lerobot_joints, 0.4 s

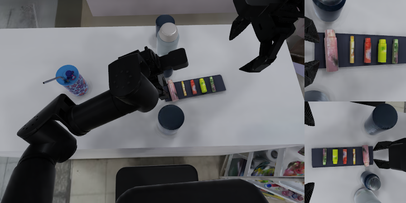R joints -104 -60 87 -112 -22 47 85, 448 -212 237, -3 25 -97, 99 11 0, 95. L joints -52 18 -62 -110 -28 83 -83, 432 -29 48, 6 -38 -92, -99 -14 -1, 33. Camera 163 30 716, 32 -1 -95, -3 -100 0
{"right_j1.pos": -103.8, "right_j2.pos": -59.5, "right_j3.pos": 87.0, "right_j4.pos": -112.0, "right_j5.pos": -21.9, "right_j6.pos": 47.1, "right_j7.pos": 85.4, "right_grip.pos": 100, "left_j1.pos": -51.8, "left_j2.pos": 18.4, "left_j3.pos": -62.2, "left_j4.pos": -109.6, "left_j5.pos": -27.7, "left_j6.pos": 82.6, "left_j7.pos": -83.2, "left_grip.pos": 35}

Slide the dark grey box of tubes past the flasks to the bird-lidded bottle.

{"right_j1.pos": -103.8, "right_j2.pos": -59.5, "right_j3.pos": 87.0, "right_j4.pos": -112.0, "right_j5.pos": -21.9, "right_j6.pos": 47.1, "right_j7.pos": 85.4, "right_grip.pos": 100, "left_j1.pos": -51.4, "left_j2.pos": 18.2, "left_j3.pos": -61.9, "left_j4.pos": -109.4, "left_j5.pos": -28.1, "left_j6.pos": 82.3, "left_j7.pos": -83.7, "left_grip.pos": 34}
